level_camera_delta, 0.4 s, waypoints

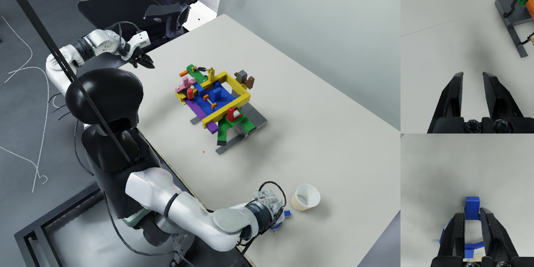R 181 799 183, 7 100 2, -15 -1 99, 15. L -179 652 706, 65 73 18, 31 -4 -95, 24. Camera 824, 0 85 52, 100 0 0

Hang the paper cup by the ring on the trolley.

R483449584514450487485 L619443431501530466501
